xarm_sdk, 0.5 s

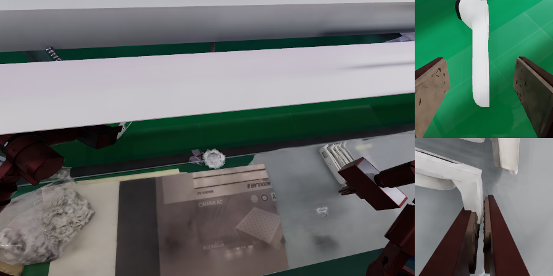R 317 -541 23, 1 -1 -100, -89 -45 0, 2. L 644 199 54, 52 -37 -77, -58 -82 0, 45. Base. Head -10 64. Camera 273 -14 655, 42 -15 -89, -17 -98 8
right.set_servo_cartesian([317.0, -540.7, 22.8, -179.9, -0.5, -63.0])
right.set_gripper_position(26)
left.set_servo_cartesian([644.4, 199.1, 53.7, 179.9, -39.7, -35.1])
left.set_gripper_position(517)
base.move(0.0, 0.0, 0.0)
head.move(-10.0, 64.0)

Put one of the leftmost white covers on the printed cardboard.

right.set_servo_cartesian([315.5, -539.1, 36.6, -180.0, -0.2, -62.9])
right.set_gripper_position(0)
left.set_servo_cartesian([644.3, 199.0, 53.6, 179.9, -39.6, -35.1])
left.set_gripper_position(512)
